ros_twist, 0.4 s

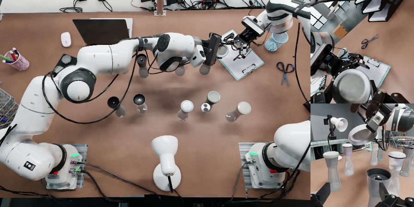R 515 -349 183, -63 76 -16, 77 64 0, 89. L 485 -291 263, 22 -84 -50, -76 17 -63, 65. Camera -44 18 1044, 32 2 -95, -1 -100 -2

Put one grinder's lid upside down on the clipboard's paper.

right_twist: {linear: {x: -0.046, y: 0.020, z: 0.061}, angular: {x: 0.38, y: 0.24, z: 0.17}}
right_gripper: {position: 0.089}
left_twist: {linear: {x: -0.050, y: 0.001, z: 0.015}, angular: {x: -0.11, y: -0.57, z: -0.41}}
left_gripper: {position: 0.025}
